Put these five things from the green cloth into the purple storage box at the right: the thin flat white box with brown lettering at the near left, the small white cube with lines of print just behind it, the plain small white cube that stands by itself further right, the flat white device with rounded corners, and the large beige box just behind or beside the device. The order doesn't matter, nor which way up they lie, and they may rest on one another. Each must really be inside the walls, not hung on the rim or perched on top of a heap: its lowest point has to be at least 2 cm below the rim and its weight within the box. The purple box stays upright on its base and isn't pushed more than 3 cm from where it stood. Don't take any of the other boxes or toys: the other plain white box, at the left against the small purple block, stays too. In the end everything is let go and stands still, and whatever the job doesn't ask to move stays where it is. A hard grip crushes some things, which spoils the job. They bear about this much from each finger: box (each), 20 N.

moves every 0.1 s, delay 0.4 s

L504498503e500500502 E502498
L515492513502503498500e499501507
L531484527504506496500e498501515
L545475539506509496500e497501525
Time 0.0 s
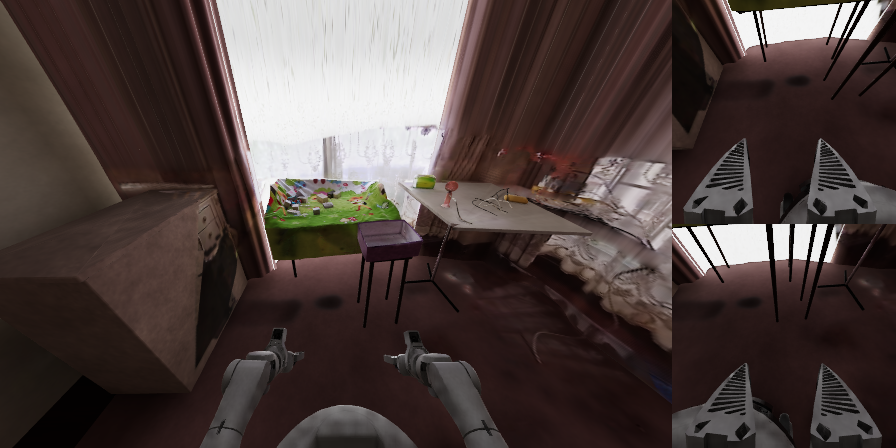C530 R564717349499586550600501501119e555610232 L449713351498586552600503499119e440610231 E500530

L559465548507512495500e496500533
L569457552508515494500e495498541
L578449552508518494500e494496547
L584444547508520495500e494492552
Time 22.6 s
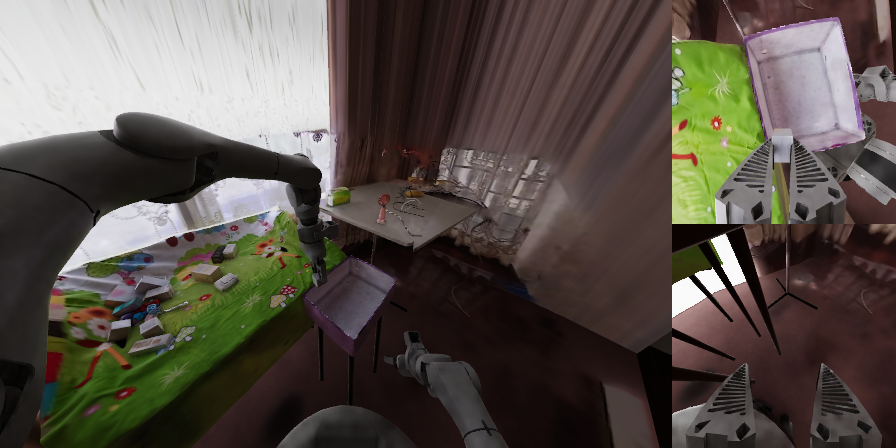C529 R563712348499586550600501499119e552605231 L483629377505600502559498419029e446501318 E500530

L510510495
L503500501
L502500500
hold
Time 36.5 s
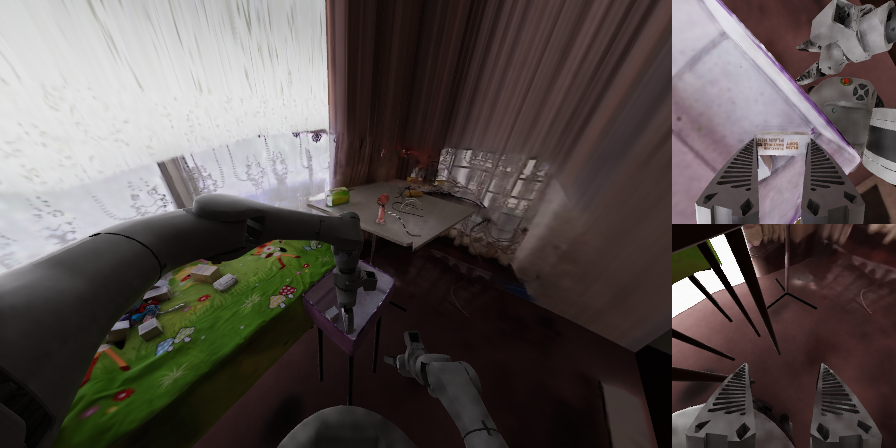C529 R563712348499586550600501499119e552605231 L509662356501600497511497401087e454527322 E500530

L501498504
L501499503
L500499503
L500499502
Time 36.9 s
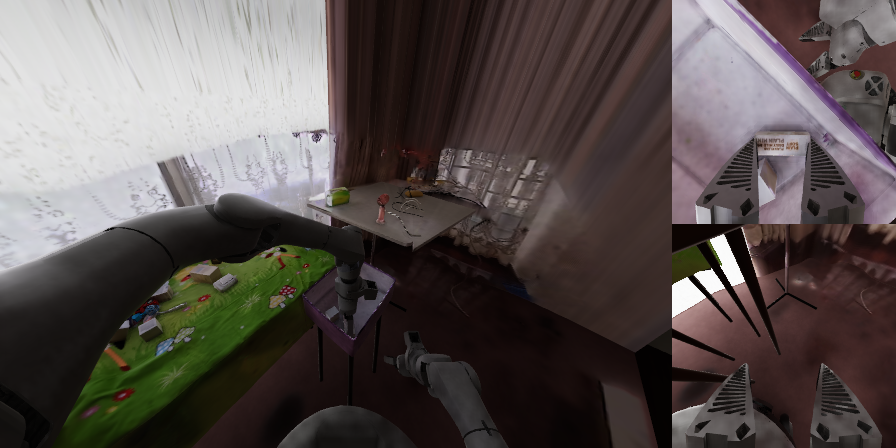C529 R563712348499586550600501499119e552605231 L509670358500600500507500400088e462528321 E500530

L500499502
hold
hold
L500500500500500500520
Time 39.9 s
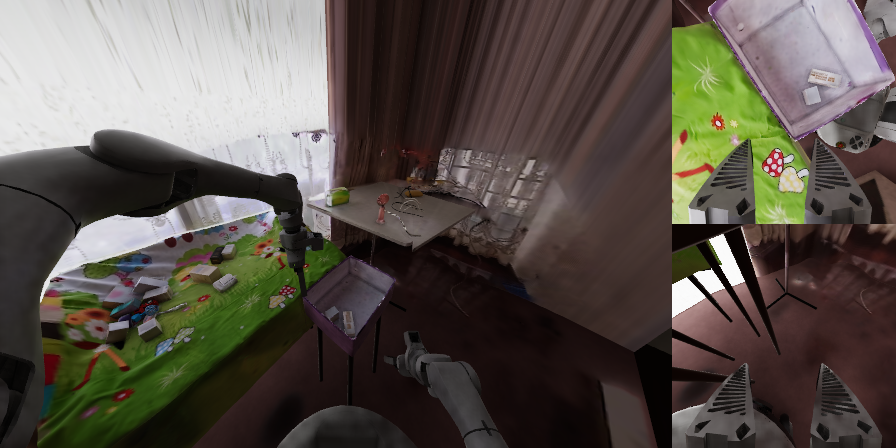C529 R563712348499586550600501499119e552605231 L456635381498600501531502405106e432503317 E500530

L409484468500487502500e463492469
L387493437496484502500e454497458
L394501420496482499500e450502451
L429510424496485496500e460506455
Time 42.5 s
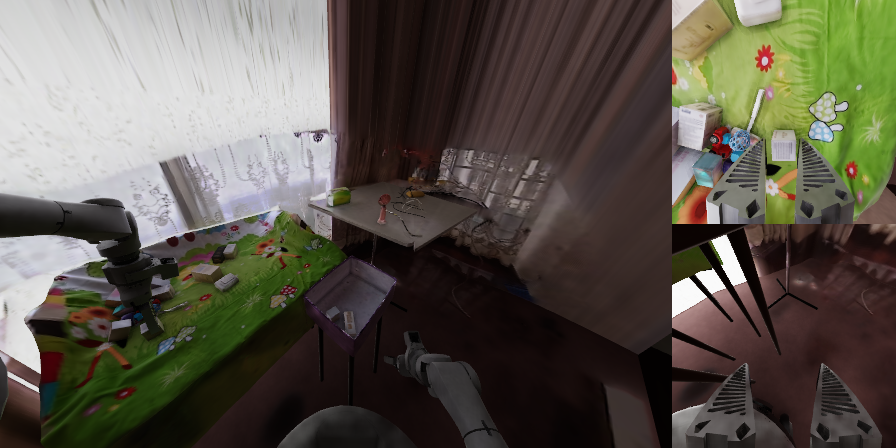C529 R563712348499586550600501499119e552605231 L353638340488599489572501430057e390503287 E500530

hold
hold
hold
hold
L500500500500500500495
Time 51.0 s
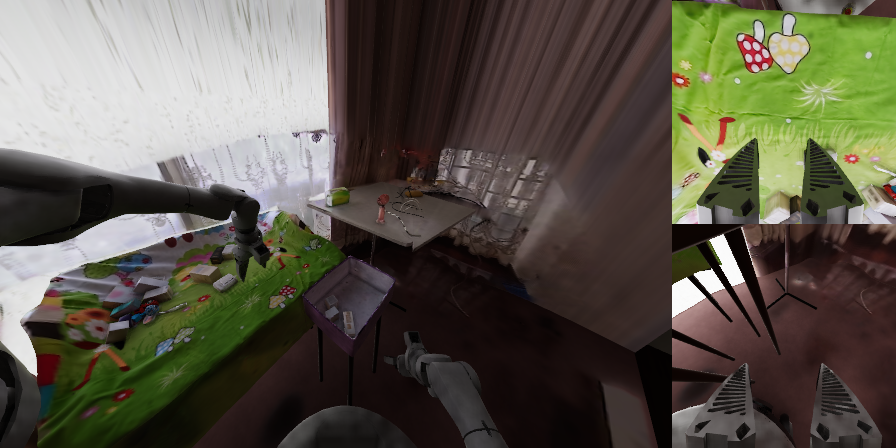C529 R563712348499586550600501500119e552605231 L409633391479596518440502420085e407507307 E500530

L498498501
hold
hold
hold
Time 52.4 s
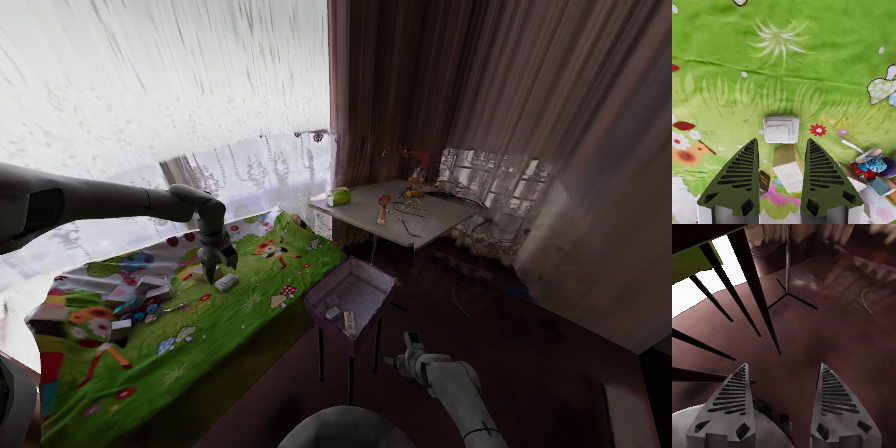C529 R563712348499586550600501499119e552605231 L385634388474595518445500416085e401507301 E500530

L502501500
L502501500
L502501500
L502501500
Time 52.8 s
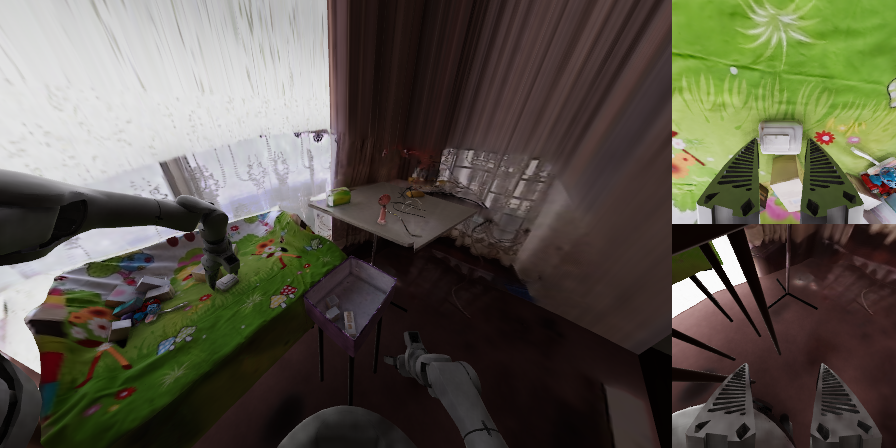C529 R563712348499586550600501499119e552605231 L384641388474595517445500416085e403511304 E500530

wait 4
L500501500500500500495
L500502500500500500495
L500501500500500500495
L499500500500499500495
L499500501501499500495
L499500500500499500495
L500500499500500500495
L500500499500500500495
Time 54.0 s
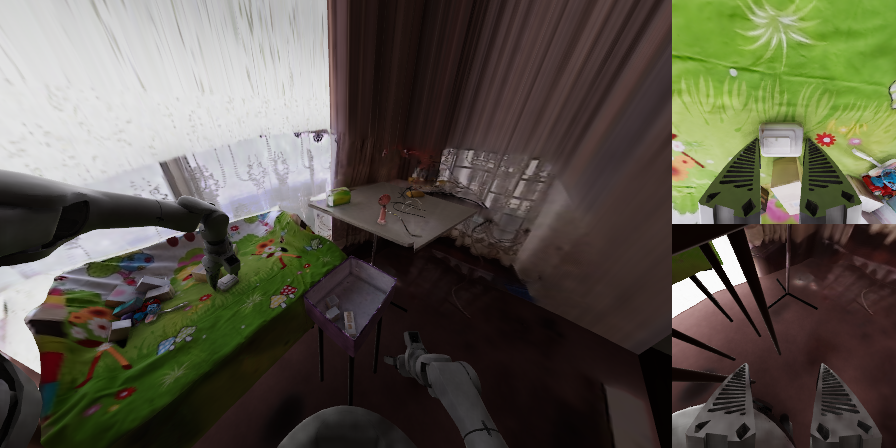C529 R563712348499586550600501499119e552605231 L384642388474595517445500417078e403512304 E500530

L500500500500500500495
L500500500500500500495
L500500500500500500495
L516494512501506499508e504497502
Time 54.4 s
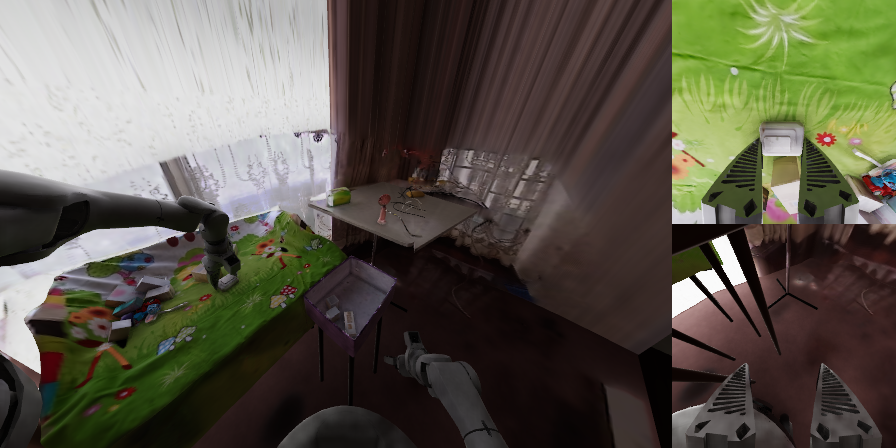C529 R563712348499586550600501499119e552605231 L384642389474595517445500416071e403512304 E500530

L563479539505521498500e515488510
L625459562509540498500e531476517
L595467542506529498500e524482512
L619460530505536499500e531478513
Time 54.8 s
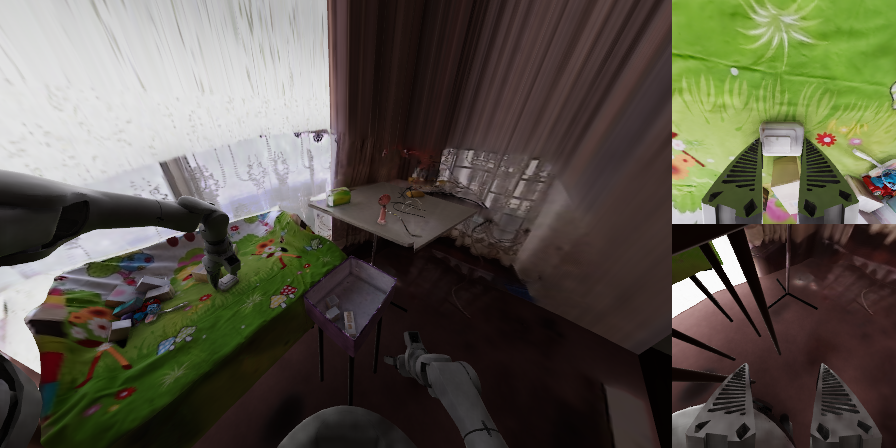C529 R563712348499586550600501499119e552605231 L385642389474595517444500417071e404511305 E500530

L669449518506554500500e547469515
L626462506504539500500e535476510
L612469480502537503500e536477506
L628468459501547506500e545472504
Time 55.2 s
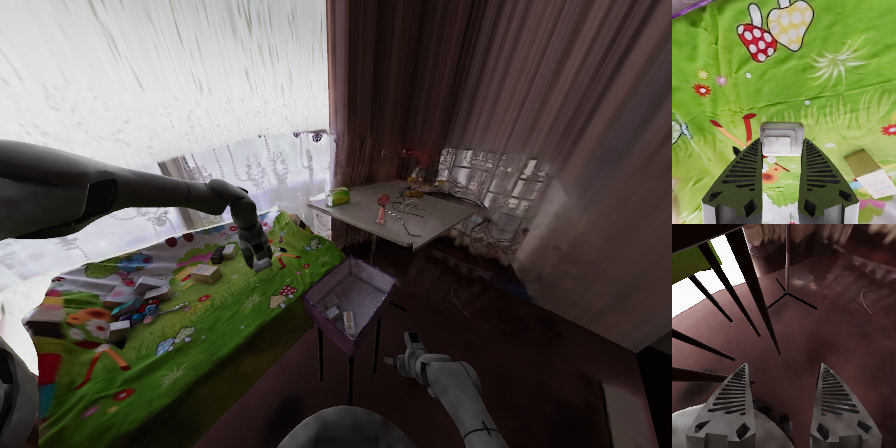C529 R563712348499586550600501499119e552605231 L423630406488593534415508447071e413504309 E500530

L620472445499545506500e547472501
L566487458499528506500e531482499
L525495482500512503500e514493499
L506498496500503501500
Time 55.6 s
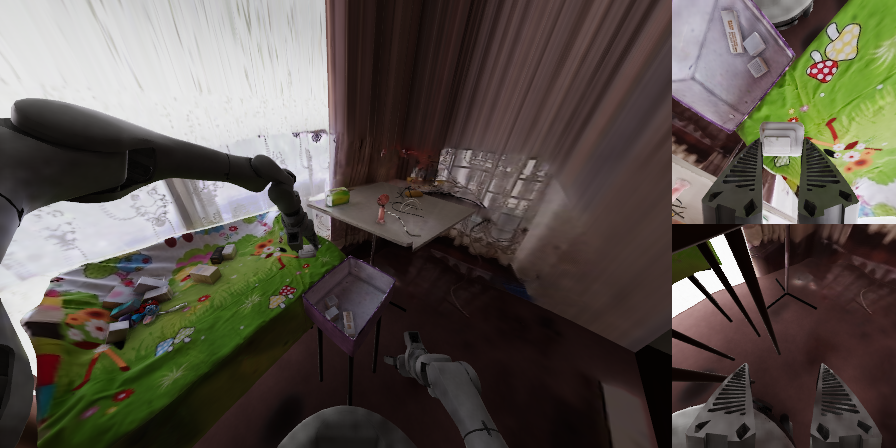C529 R563712348499586550600501500119e552605231 L477615404510592539401508507071e427495313 E500530

hold
hold
hold
hold
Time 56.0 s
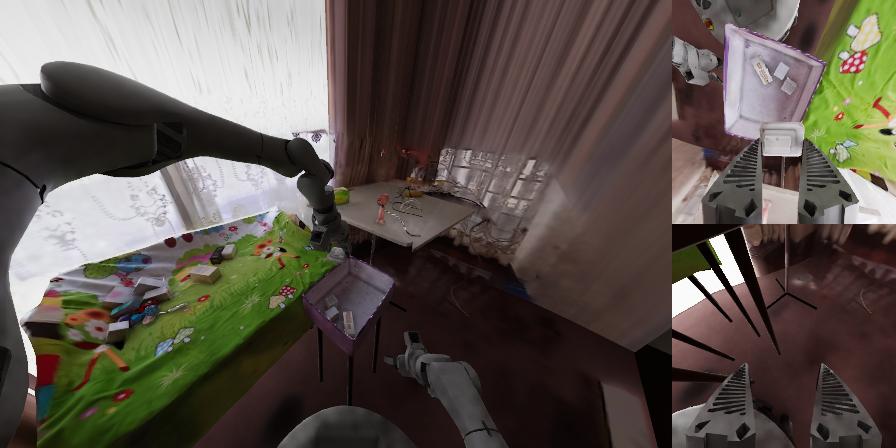C529 R563712348499586550600501499119e552605231 L502609391517593533408503540071e438488313 E500530

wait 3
L502513503500501501500e506507504
L509547509500505502500e520528515
L519590508499510503500e537554524
L529618495497514503500e549574523
L538624477496517503500e552581514
L539607465496517502500e546573504
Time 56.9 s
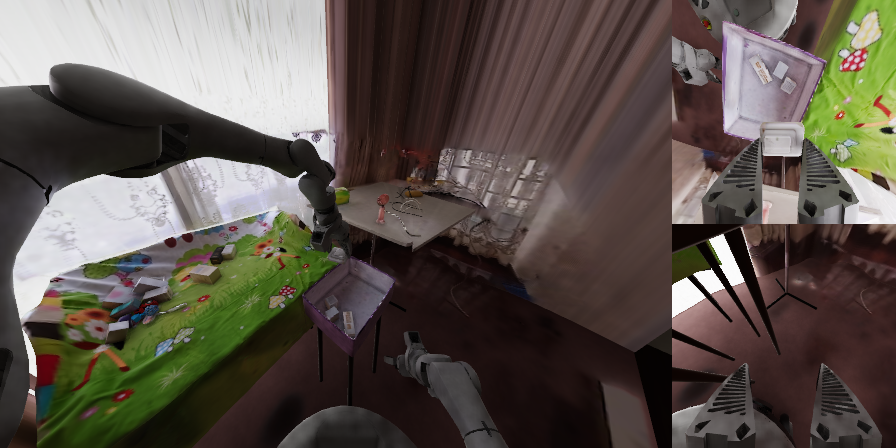C529 R563712348499586550600501499119e552605231 L503613393517593533409502542071e441492314 E500530

L530571467496512501500e531550498
L515531482498505500500e514523498
L505509494
L502502499
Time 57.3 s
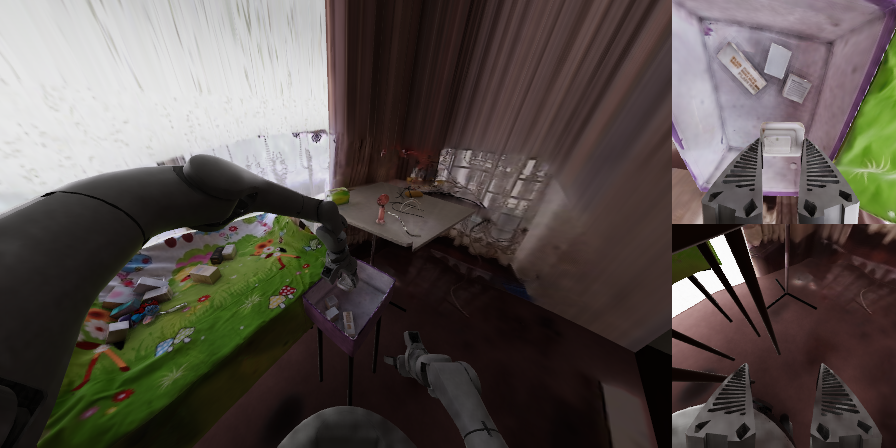C529 R563712348499586550600501499119e552605231 L513655392519594528420498559071e457515321 E500530

L502501499
L502501499
L501501499
hold
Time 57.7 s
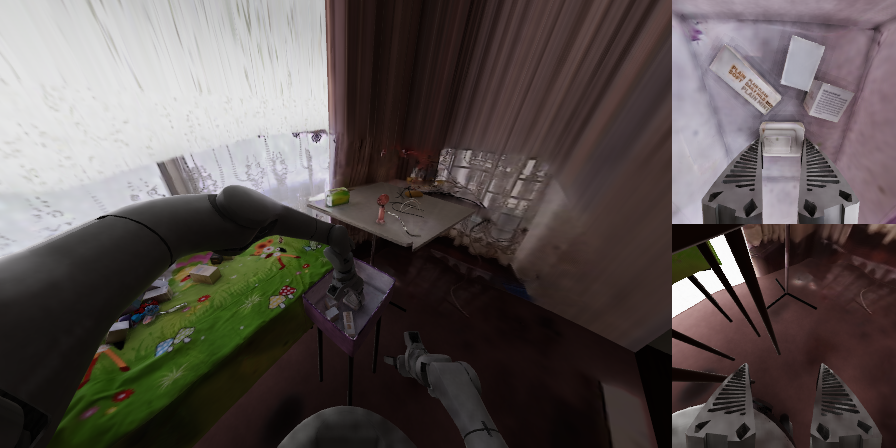C529 R563712348499586550600501499119e552605231 L518667386520595524424499565071e464526321 E500530

hold
L501502499500501500540
L501502500500501500540
L500501501500500500532
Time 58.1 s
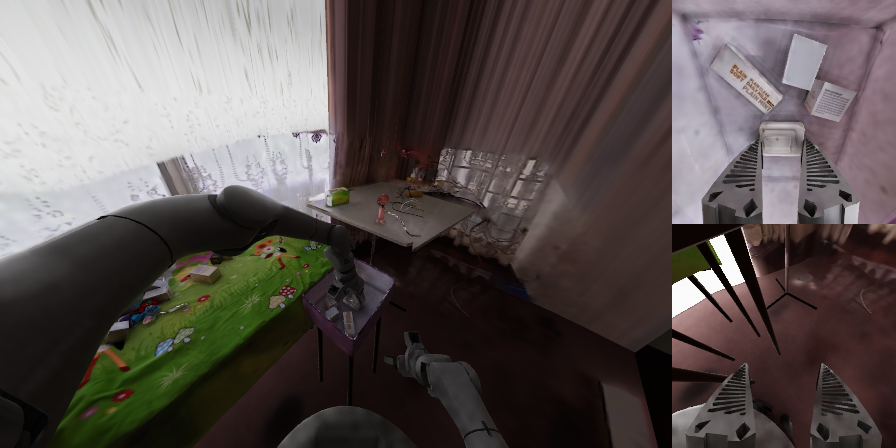C529 R563712348499586550600501499119e552605231 L519667386520595524424499565071e464526321 E500530

L499500501500500500513
L499500500500500500506
hold
hold
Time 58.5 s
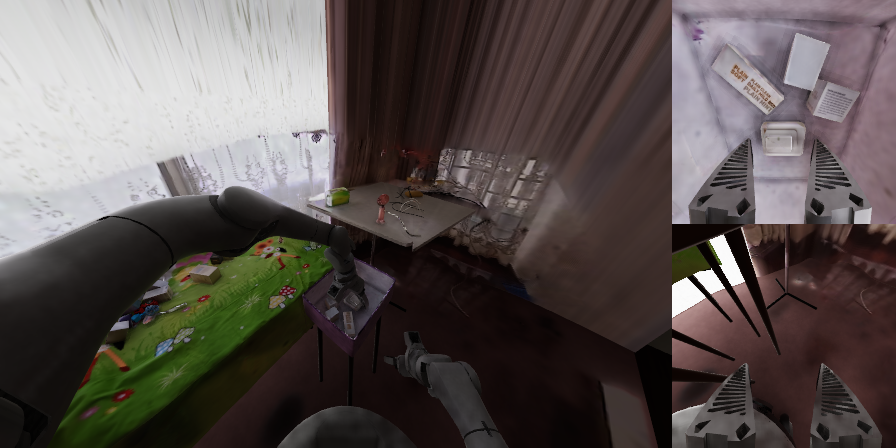C529 R563712348499586550600501499119e552605231 L519668385521595524425500566109e464526321 E500530

L491482503497497497500e489488502
L479439507490490489500e464460504
L477395509486485481500e444438500
L484399511490487482500e450444494
L492446508496494491500e475472495
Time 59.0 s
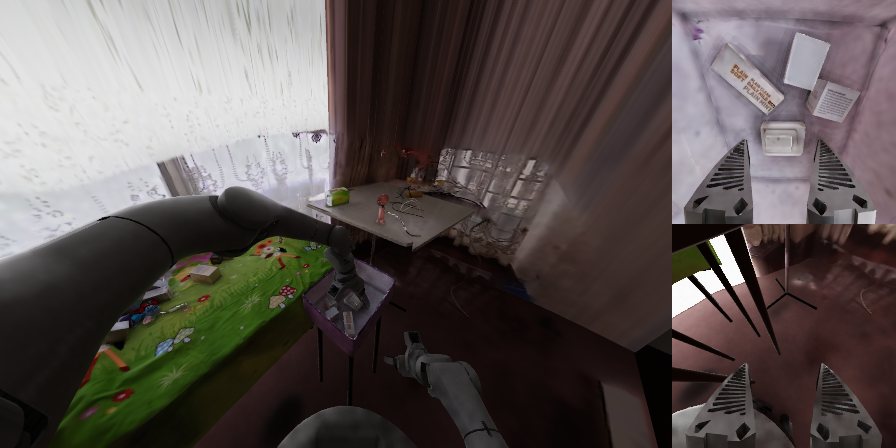C529 R563712348499586550600501499119e552605231 L519667385521595523424501565117e462524321 E500530

L497484503499499497500
L499497500
hold
hold
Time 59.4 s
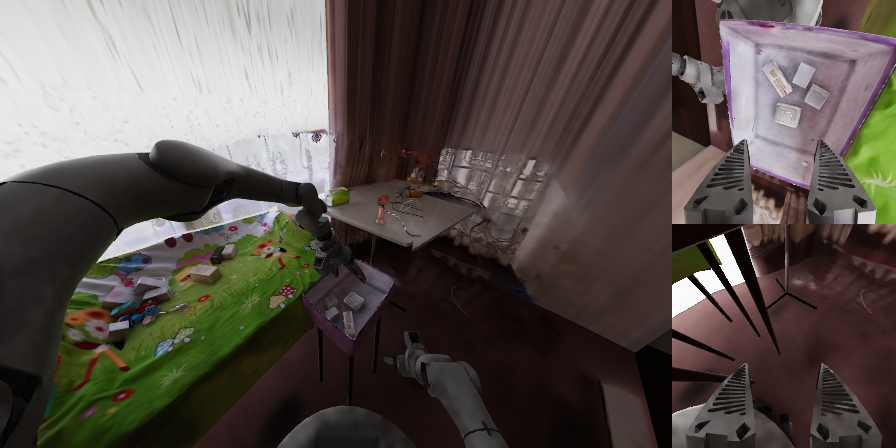C529 R563712348499586550600501500119e552605231 L513636386538591513418527551117e447508321 E500530

hold
hold
hold
L484499513502498501500e494499499
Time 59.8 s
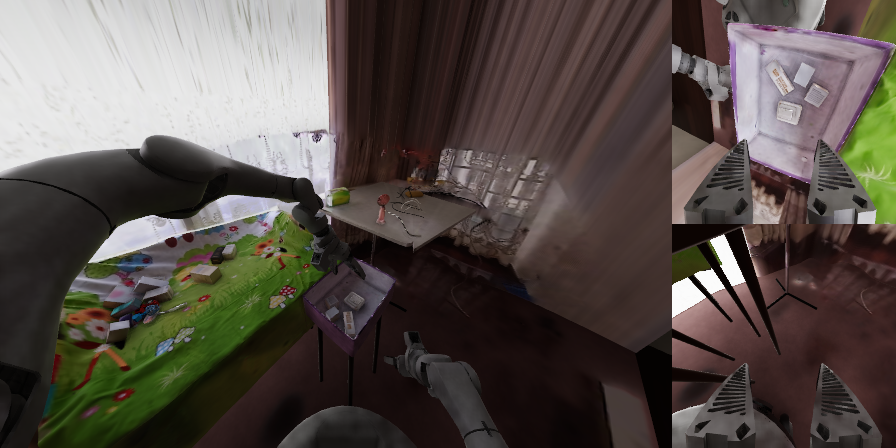C529 R563712348499586550600501499119e552605231 L513634387540591512419529550117e445507320 E500530

L437496543507492502500e480496497
L375490572512486504500e461493493
L409487553510490503500e471494494
L381481548510489503500e463494490
L316478543513486506500e445495482
L363481529510489505500e459496485
L367478505508490504500e459498480
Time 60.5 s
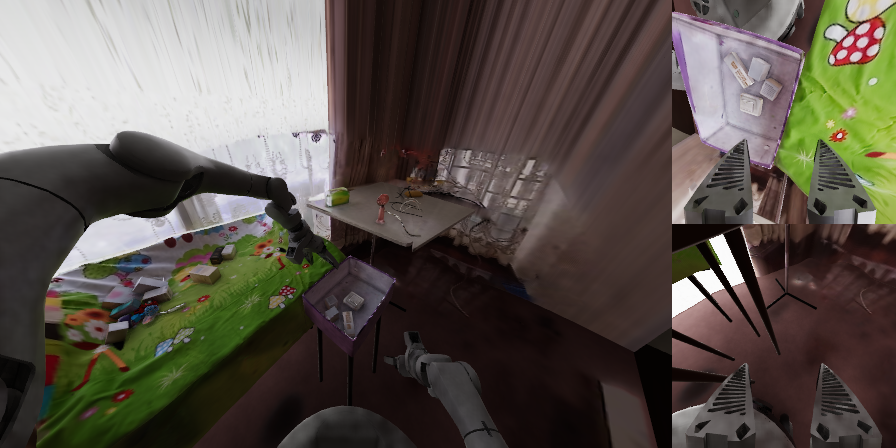C529 R563712348499586550600501500119e552605231 L482633404534591525412521543117e436506318 E500530

L328485476506490507500e448502471
L379489479504492505500e463502478
L408492468502494502500e470503479
L403499451499496503500e469506476
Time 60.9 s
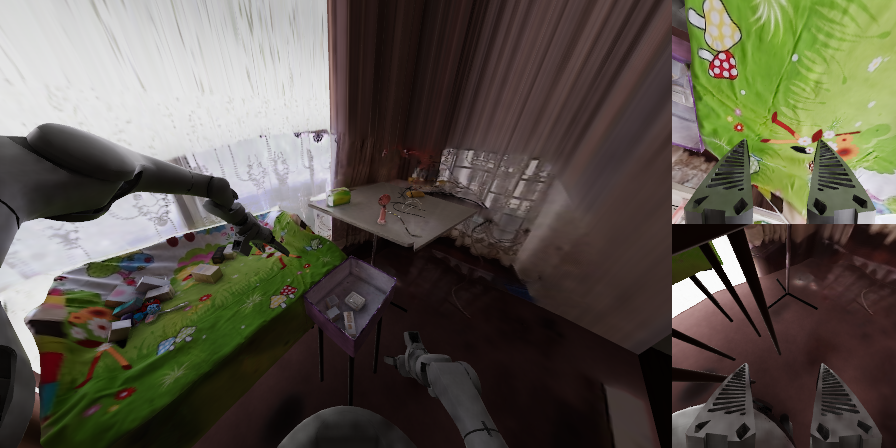C529 R563712348499586550600501499119e552605231 L426627416523589541406509533117e420504313 E500530

L423501457499495502500e475505479
L471499483e490502491
L494498498
L501498503
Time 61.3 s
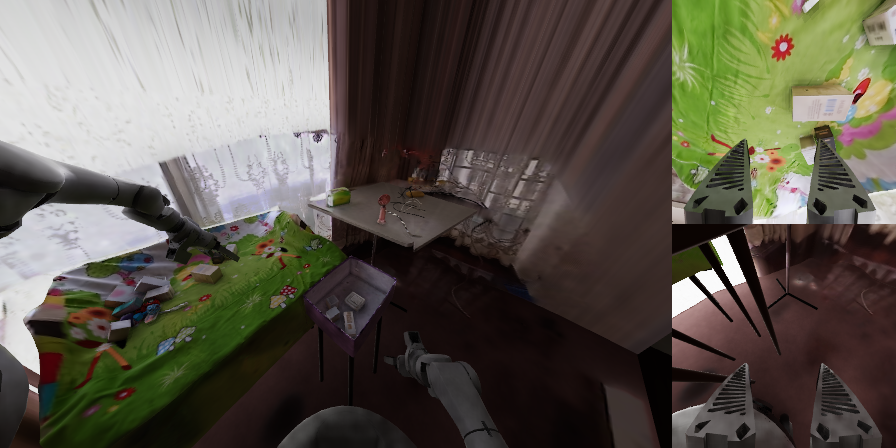C529 R563712348499586550600501499119e552605231 L375625402512589544403501524117e406505305 E500530

L501498502
L501499502
L501499502
hold
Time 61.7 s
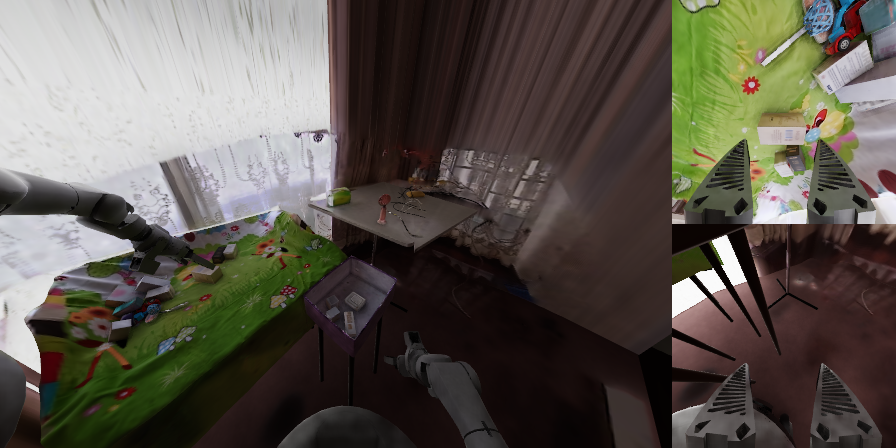C529 R563712348499586550600501499119e552605231 L361625394509589544402500521117e400506300 E500530

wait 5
L501510503e502508504
L503530507e507525513
L504539505e509531515
L502527499e505519508
L500510497
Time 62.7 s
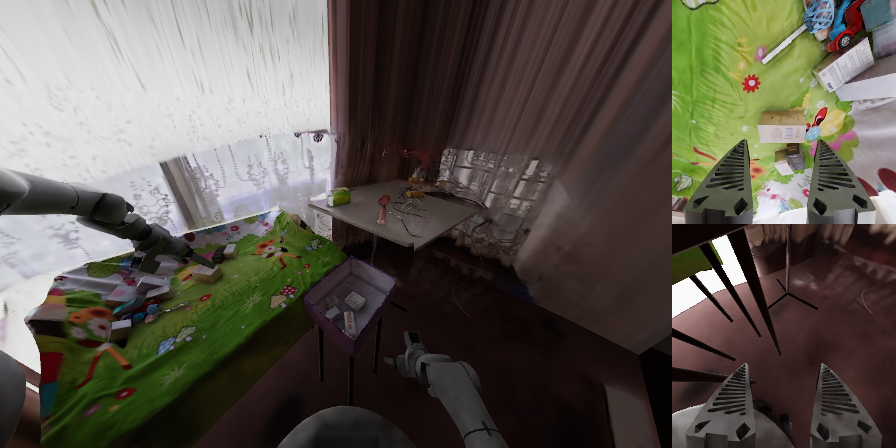C529 R563712348499586550600501499119e552605231 L361625395510589545402500521118e401507301 E500530

L499501499
hold
hold
hold
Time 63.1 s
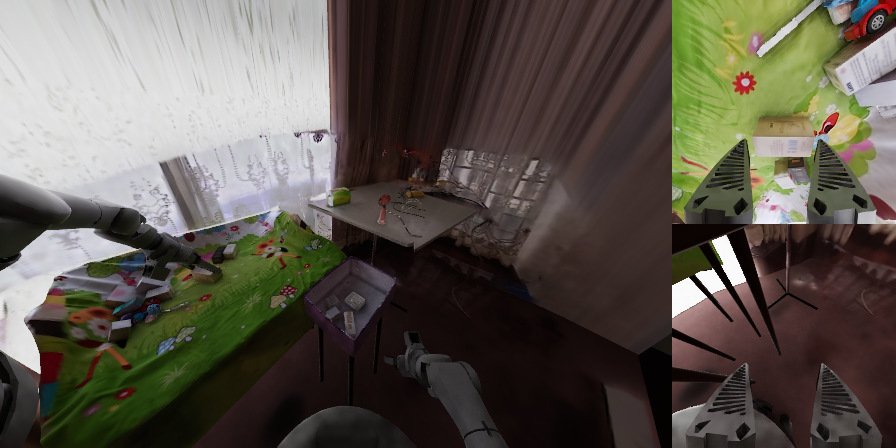C529 R563712348499586550600501499119e552605231 L363635397510589545402500521118e403515305 E500530

hold
L499501499500500500495
L500502500500500500495
L500501500500500500495
L500500501500500500495
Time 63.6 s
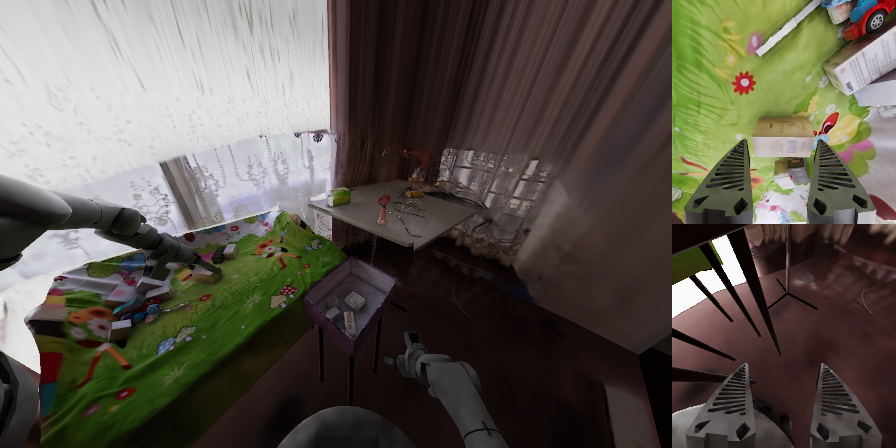C529 R563712348499586550600501499119e552605231 L363635397510589545402500521118e403515305 E500530

L500500501500500500495
L501500501500501500495e497499497
L501500500500500500495e496499497
L496503495500499500495
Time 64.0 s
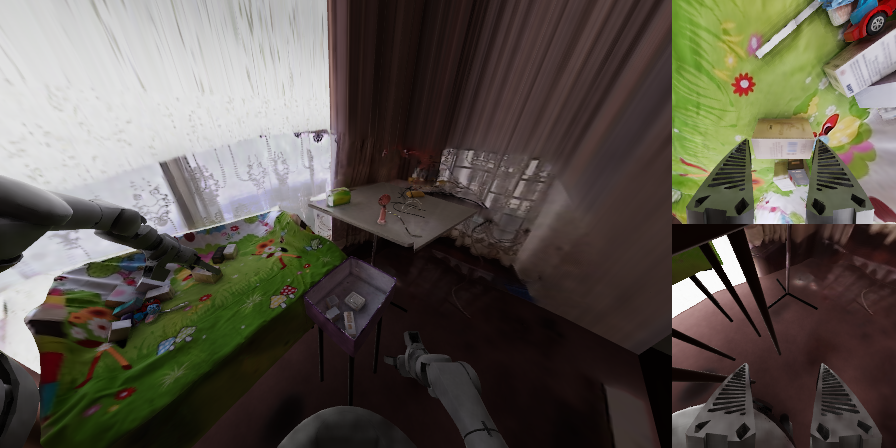C529 R563712348499586550600501499119e552605231 L362636397510589545402500521111e403516305 E500530

L500500500500500500495
L501499502500500500495
L500499501500500500495
L500500500500501501495
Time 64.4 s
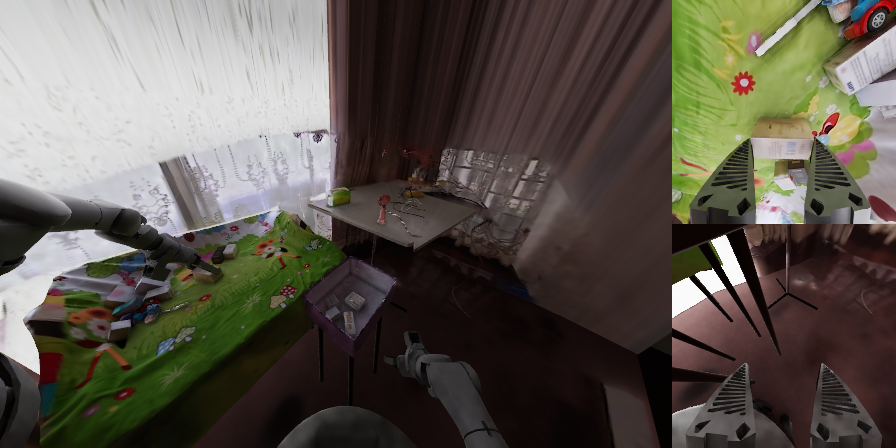C529 R563712348499586550600501499119e552605231 L363636397510589545402500521103e402516304 E500530

L500500500500500500495
L501499501501500500495
L500499501501500500508
hold
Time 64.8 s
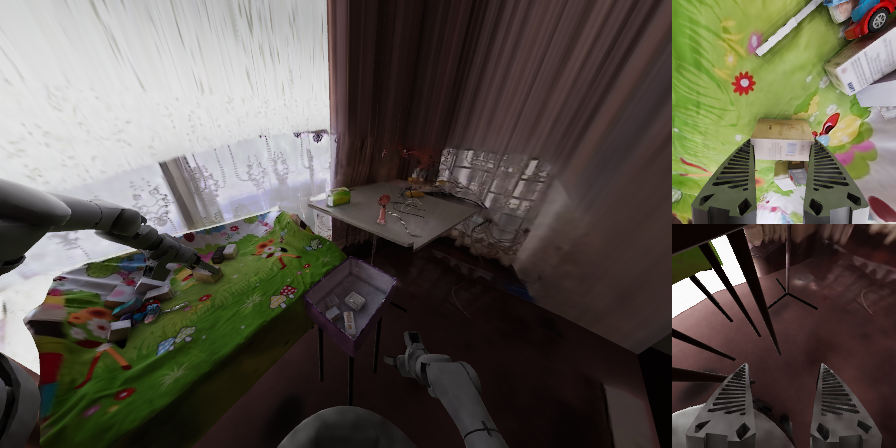C529 R563712348499586550600501499119e552605231 L363636397510589544402500521099e402516304 E500530

hold
hold
L511496508e504498503
L541486528501503498500e513492510
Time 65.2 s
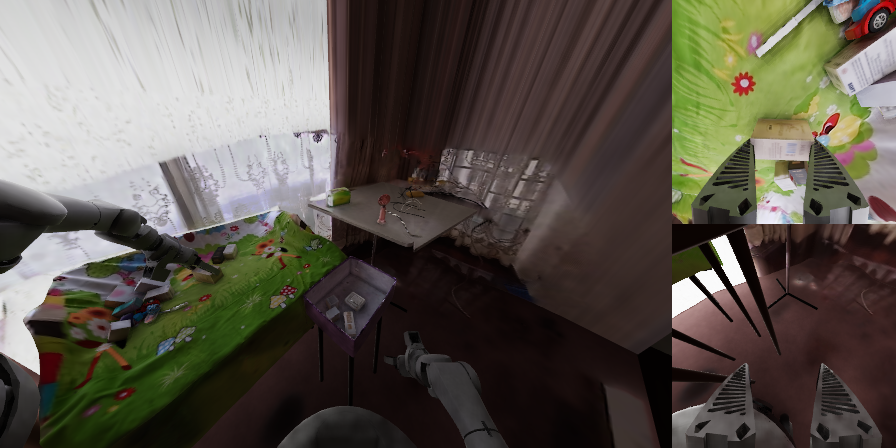C529 R563712348499586550600501499119e552605231 L363636397510589545402500521099e402515304 E500530

L587471551502507495500e526484518
L626462560502510494500e539476523
L661454553500513493500e550468523
L606470528499509496500e533479513
L615471511498511498500e537478510
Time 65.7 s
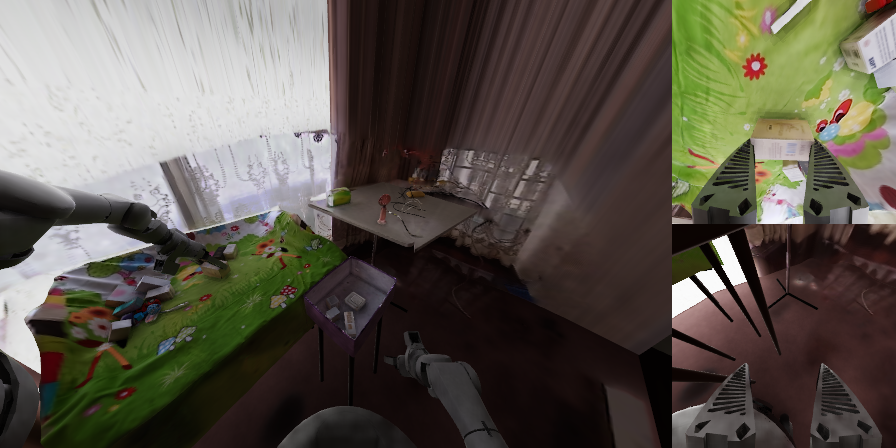C529 R563712348499586550600501499119e552605231 L374631405513588546403502523099e406513306 E500530

L657465496495516498500e552470510
L619471494497513498500e539478506
L607480475495513501500e539480502
L629478454493517503500e549477499
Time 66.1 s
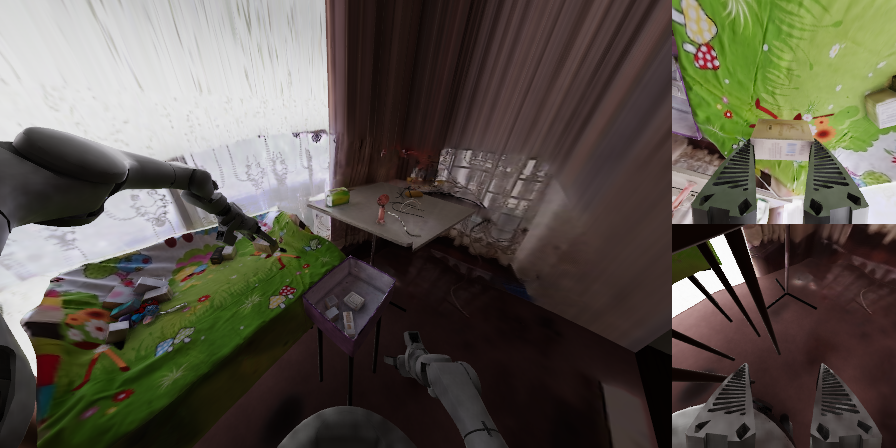C529 R563712348499586550600501500119e552605231 L424617422525586544407509536099e421504313 E500530

L594484464495513501500e535483498
L568492460496511503500e529487496
L568493453495512504500e530486494
L558493460496511503500e525490495
